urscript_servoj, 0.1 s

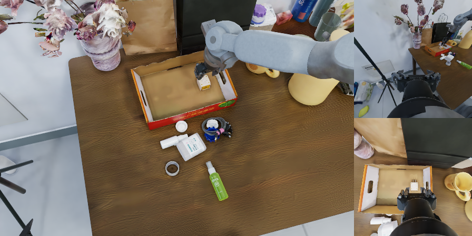R joints 18 73 -91 56 142 -39 34, 655 -144 70, 23 1 -97, 9 -100 1, 47. L joints 110 -68 -89 -115 -12 28 67, 309 457 217, 76 -30 -58, -39 -92 -3, 102. Camera 103 96 1047, 40 -10 -91, -24 -97 0
servoj([0.3090, 1.2727, -1.5824, 0.9738, 2.4780, -0.6804, 0.5870]) # right
rq_move(136) # right
servoj([1.9255, -1.1845, -1.5606, -2.0036, -0.2170, 0.4867, 1.1727]) # left
rq_move(0) # left

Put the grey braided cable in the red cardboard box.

servoj([0.4237, 1.1747, -1.5849, 1.1911, 2.4267, -0.7194, 0.5806]) # right
rq_move(151) # right
